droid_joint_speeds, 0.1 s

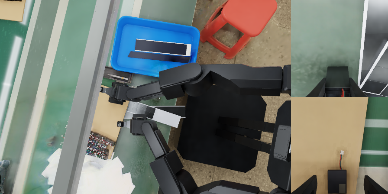R joints -62 -6 66 -19 -64 -22 49, 659 -55 44, 37 1 -93, 2 -100 0, 51. L joints 55 -10 -75 62 72 60 -76, 490 68 30, -10 -2 -100, 18 -98 0, 23. Camera 481 -10 1133, 2 -5 -100, -98 -21 0

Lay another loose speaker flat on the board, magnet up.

[0.35, 0.76, 0.10, -2.04, 0.25, -0.97, 0.25, 0.44, 0.00, 0.00, 0.00, 0.00, 0.00, 0.00, 0.00, 0.80]
